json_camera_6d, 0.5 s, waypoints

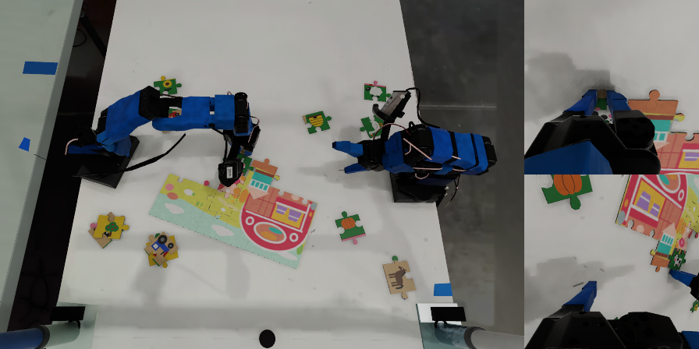R 162 -15 629, -59 27 76, -81 -21 -55, 114. L -33 -49 688, -2 37 93, 95 31 -10, 10. Camera 636, 1 -37 -93
{"right": {"position": [0.162, -0.015, 0.629], "rotation": [-0.009, 0.940, -0.342, -0.810, -0.208, -0.549], "gripper": 0.114}, "left": {"position": [-0.033, -0.049, 0.688], "rotation": [0.323, -0.877, 0.356, 0.946, 0.309, -0.099], "gripper": 0.010}}

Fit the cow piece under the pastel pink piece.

{"right": {"position": [0.162, -0.015, 0.629], "rotation": [-0.009, 0.940, -0.342, -0.810, -0.208, -0.549], "gripper": 0.114}, "left": {"position": [-0.031, -0.048, 0.688], "rotation": [0.324, -0.878, 0.351, 0.946, 0.305, -0.111], "gripper": 0.009}}
